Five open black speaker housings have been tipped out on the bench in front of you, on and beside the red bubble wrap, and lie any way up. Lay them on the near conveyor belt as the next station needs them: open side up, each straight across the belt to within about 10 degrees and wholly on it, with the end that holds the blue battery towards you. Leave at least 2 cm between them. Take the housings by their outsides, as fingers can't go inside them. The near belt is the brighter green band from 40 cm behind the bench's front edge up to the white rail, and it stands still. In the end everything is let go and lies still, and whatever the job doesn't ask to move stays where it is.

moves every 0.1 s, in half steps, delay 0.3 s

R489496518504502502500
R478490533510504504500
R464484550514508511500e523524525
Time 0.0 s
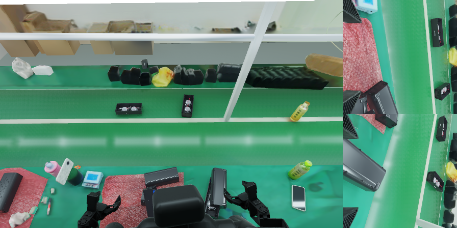C551 R583764336473560576594499535108e586720204 L419766324516559579598500481108e439728196

R457482558513510513500e529528531
R462490542508506510500
R458498542503512512500
R450502548503520516500e502552544
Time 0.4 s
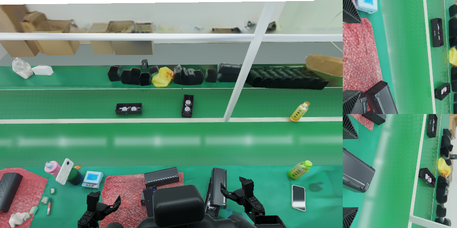C551 R579762343475553581596500529108e588724207 L419766324516559579598500481108e439728196

R450494540505514516500e514532535
R461520516493514512500
R468542505484522509500
R468546491478524507500e476544535
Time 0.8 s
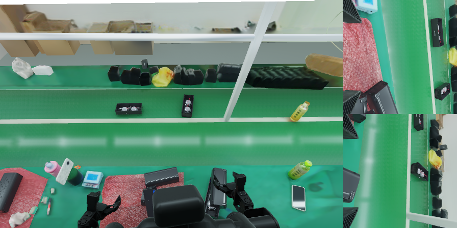C551 R572762352480549585598508518108e588733214 L419766324516559579598500481108e439728196

R477548479476520503500e485532531
R494552466474516495500
R500548462476514495500
R499528474484510497500e502506510
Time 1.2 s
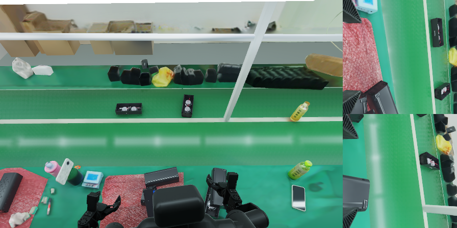C551 R567771351491559580599514500108e585740220 L419766324516559579598500481108e439728196

R503520478488508495500e522498507
R509524476488504491500
R505524474488504493500
R505518480490504496500
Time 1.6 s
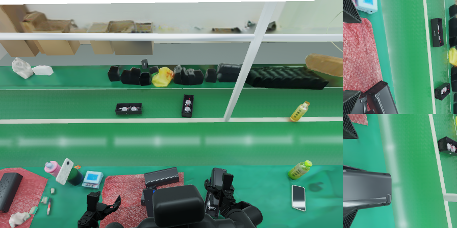C551 R567779344501571571599509489108e582744223 L419766324516559579598500481108e439728196

R500510490494502500500e534490506
R502508492496502500500e552484506
R507512486494500496500
R501510486494500498500
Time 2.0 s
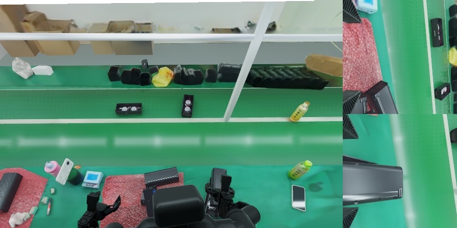C551 R569783340506575565599504485108e583744224 L419766324516559579598500481108e439728196

R500508490494502498500e532488507
R502508492e542486510
R502510490496500498500
R503508488494500498500
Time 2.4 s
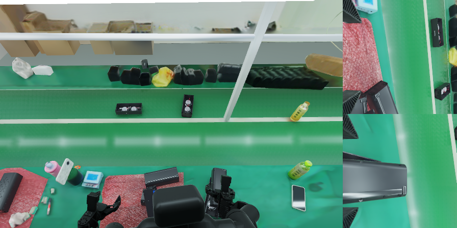C551 R570784338508577563599502484108e589742224 L419766324516559579598500481108e439728196

R502506494e522492507
Re522492505
hold
hold
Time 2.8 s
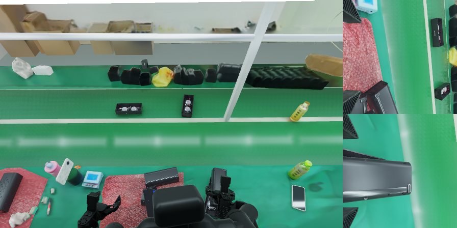C551 R570785336510579561599501483108e593740225 L419766324516559579598500481108e439728196

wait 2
R502510500
R508518504500502502500
R512524505498504504500
R512524505
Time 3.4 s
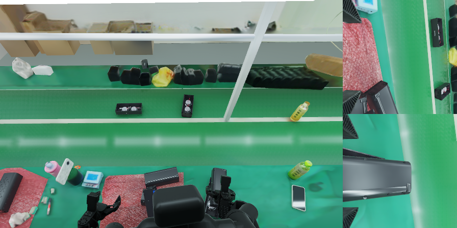C551 R571786336510579560599500483108e596739226 L419766324516559579598500481108e439728196

R510522510e516494507
R505522512e517498513
R503522514
R503520516
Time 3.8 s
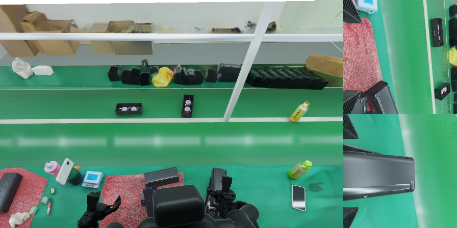C551 R572790337510580559598502481108e596739226 L419766324516559579598500481108e439728196

R503520518
R503520518
R501520518
R501520520
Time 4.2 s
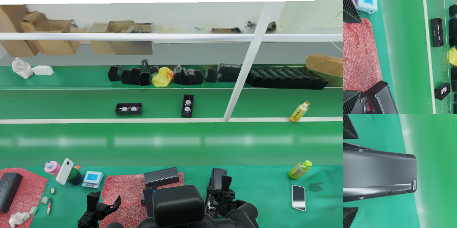C551 R573795340510580559598502481108e598740228 L419766324516559579598500481108e439728196

R501516516
R501512514
R502506508500500500460
R502500506500500500460
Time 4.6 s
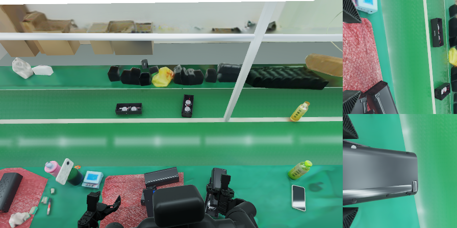C551 R574799343510580559598502481108e597741231 L419766324516559579598500481108e439728196

R502498502500500500460
R504500502502500500460
R504500502502500500460
R504500502500500498460
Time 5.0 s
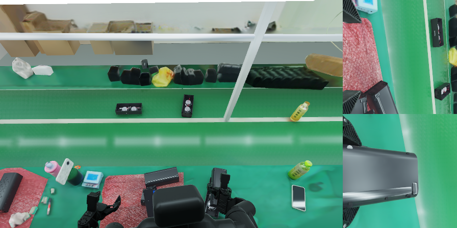C551 R573800344509580559598503481091e597742232 L419766324516559579598500481108e439728196

R504482502
R504466502
R502434508
R502414510
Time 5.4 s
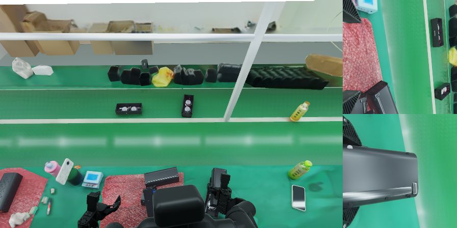C551 R573800344509580559598502482091e597742232 L419766324516559579598500481108e439728196

R503404512
R503406512
R503440512
R503474512
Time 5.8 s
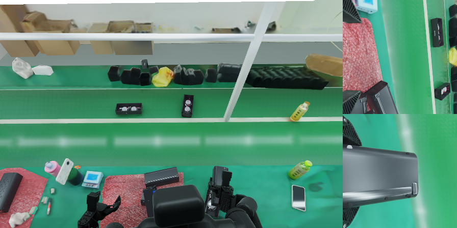C551 R573789343509581557598502482091e598743235 L419766324516559579598500481108e439728196

R500492504
R498494504
R498494504
R500494502
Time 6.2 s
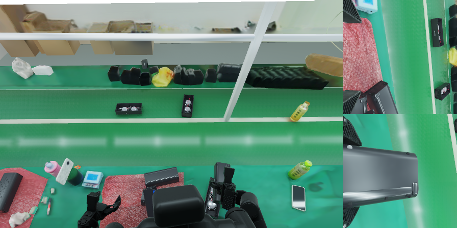C551 R574780344509581559598502481091e600744238 L419766324516559579598500481108e439728196

R500496502
hold
hold
hold
R490496502500494504490
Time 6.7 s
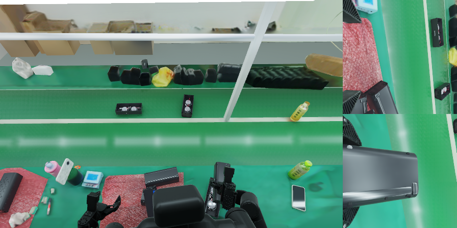C551 R574779344510580559598502481091e600744239 L419766324516559579598500481108e439728196

R480494501498486506490
R472490503496478506490 Le476478489
R466490504494474506490 Le467470486
R462486506496468508490 L506502498496506504500
R456486508498464508490 L516496505494512504500
R458484508500464508490 L527486513494522506500e413480516
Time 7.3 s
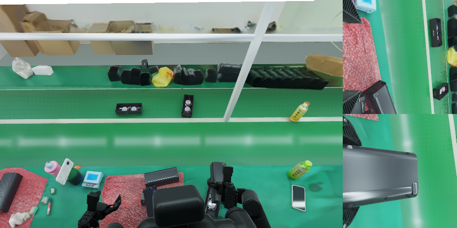C551 R568778344499582558600506493091e605742242 L419766324516559580598499481108e436727196

R456484506502464510490 L533484518492526508500e397478525
R456484506503464512490 L537486516490532510500
R458482508505466512490e531476525 L543482522492536508500
R457480510507466512490e531472519 L545480522494536506500
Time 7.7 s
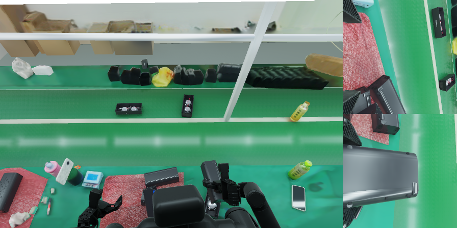C551 R558775345478582553597514520091e612739251 L423766325522563574596501470108e425724198

R458484504510466510490 L545482522496536504500
R454482504511466513490 L545484522496538504500
R450478506513468515490e522476499 L545486520496538502500e413460570
R452478504515470515490e534458492 L547484520498538500500e423454567
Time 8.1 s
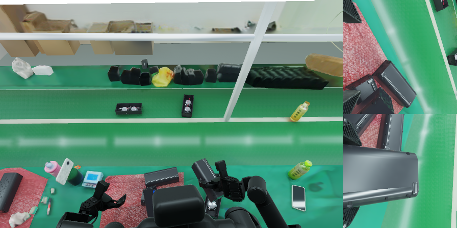C551 R548772346457577548587521545091e617735255 L431763328536569562585503448108e406722208

R452490494513468515490 L545486518498538500500
R450490492513468517490 L547488518500538496500
R452488496517470517490 L549486518500538494500
R454490498519474517490 L547488518502536494500
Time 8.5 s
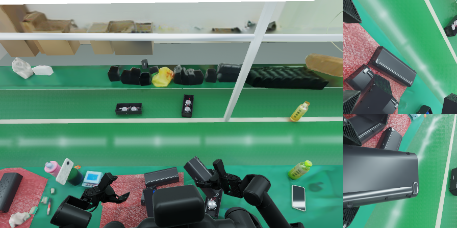C551 R538767348438566543571523567091e620732255 L439759332550571549568503427108e391716221

R452492496517474517490 L549486520504536492500
R452492496519474519490 L549488518505536488500
R454488502521476519490 L547486518505536488500
R454488502523480519490 L547486518507534486500
